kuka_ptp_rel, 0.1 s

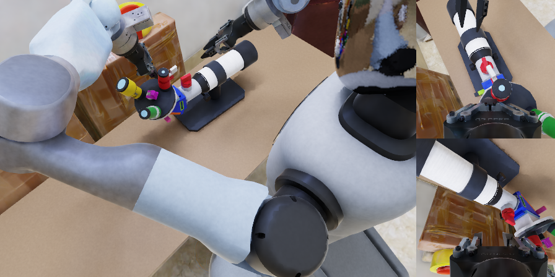R joints -98 -33 52 123 -65 12 -8, 487 -149 714, 54 44 -71, -56 83 9, 37. L joints 127 66 -88 -79 -48 7 59, 528 1 696, -4 -37 -93, -87 47 -15, 0. Camera -15 357 1415, 36 -37 -86, -72 -70 0

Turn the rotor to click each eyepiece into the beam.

R: GRIP(37.2)
L: PTP_REL {A1 -0.06, A2 -0.04, A3 -0.04, A4 -0.33, A5 -0.04, A6 0.23, A7 -0.15}
